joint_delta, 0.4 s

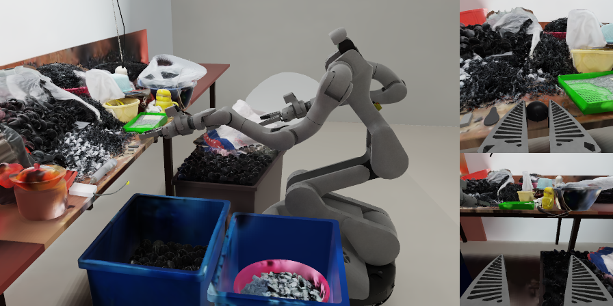R joints -128 3 8 -164 5 -16 6, 345 -255 11, 94 1 -34, 1 -100 1, 119. L joints 23 -4 7 -86 0 42 0, 839 115 30, 94 -13 -31, -14 -99 0, 43. Base. Camera 153 1973 651, 15 -93 -34, -99 -16 0

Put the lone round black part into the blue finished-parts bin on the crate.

L494499500459500546500494 B500500500
